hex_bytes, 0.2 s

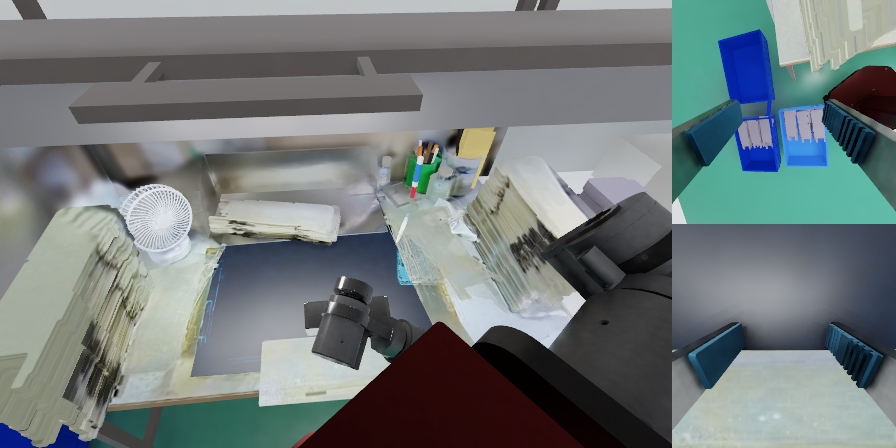R 16 639 329, -3 95 32, 100 -1 10, 74. L -558 318 18, -16 96 24, 98 17 -3, 74. Base. Head -39 45. Camera 656, 0 71 71, 100 0 0

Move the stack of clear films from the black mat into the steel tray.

78D7F97E98037F2803000800800800800800800000800800800800800
